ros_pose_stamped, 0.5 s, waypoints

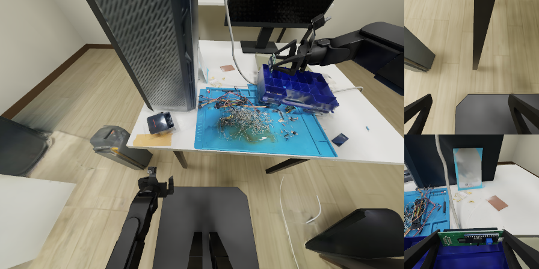R 688 -257 113, 25 91 -32, 97 -26 2, 79. L 309 222 -233, 65 0 -76, -1 -100 0, 99. Base. Camera 220 27 349, 50 0 -87, 0 -100 0
right_pose: {position: {x: 0.6882, y: -0.2565, z: 0.1129}, orientation: {x: -0.642, y: -0.498, z: -0.468, w: 0.348}}
right_gripper: {position: 0.0789}
left_pose: {position: {x: 0.3087, y: 0.2220, z: -0.2325}, orientation: {x: -0.938, y: 0.004, z: -0.347, w: 0.001}}
left_gripper: {position: 0.0992}
base: {forward: 0.0000, left: 0.0000, turn_left: 0.000}

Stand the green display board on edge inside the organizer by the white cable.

right_pose: {position: {x: 0.6854, y: -0.2579, z: 0.0964}, orientation: {x: -0.641, y: -0.499, z: -0.467, w: 0.349}}
right_gripper: {position: 0.0676}
left_pose: {position: {x: 0.3089, y: 0.2218, z: -0.2325}, orientation: {x: -0.938, y: 0.005, z: -0.348, w: 0.000}}
